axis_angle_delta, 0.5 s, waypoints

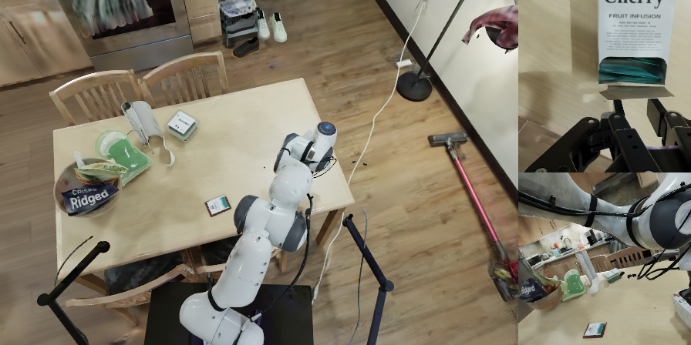R 656 -341 113, 0 2 -100, 72 -69 -1, 29. Camera -102 -100 1589, 46 0 -89, 0 -100 1

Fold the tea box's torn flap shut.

position: 1.4 1.4 -0.4; rotation: -0.50 0.07 -0.86 1.5; gripper: 3.0
